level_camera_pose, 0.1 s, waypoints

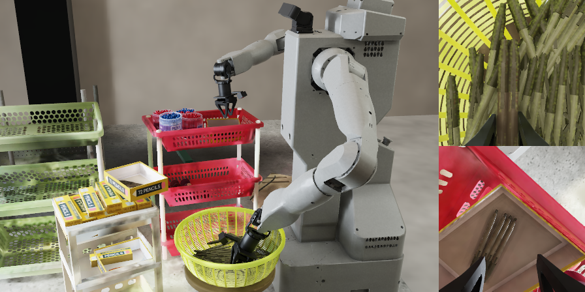R 39 608 2097, 13 99 -10, -55 -1 -83, 48. L 50 967 1402, -47 88 -7, -9 3 100, 20. Camera 1286, 0 34 94, 100 0 0
R510652774513599490445499417048 L512742601453588493491503600020

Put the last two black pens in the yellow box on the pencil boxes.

R510652774513599490445499417049 L513742602454589496492500600013
